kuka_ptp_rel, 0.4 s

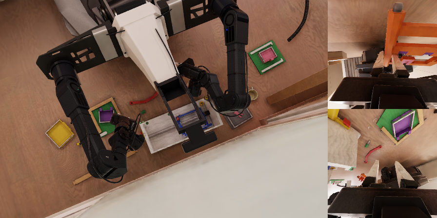R joints 27 99 -31 -14 -9 66, 110 -214 184, -43 10 -90, -66 -71 24, 40. L joints -35 128 -35 -31 -9 -43, -27 104 145, -67 -36 -65, 32 -93 18, 18. Camera 328 -115 1494, -13 6 -99, 42 91 0

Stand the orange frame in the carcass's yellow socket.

R: PTP_REL {A1 8.20, A2 1.35, A3 -5.32, A4 9.56, A5 -8.48, A6 -7.40}
R: GRIP(41.0)
L: PTP_REL {A1 -1.57, A2 3.48, A3 -16.59, A4 17.98, A5 -13.39, A6 -6.07}
L: GRIP(3.3)
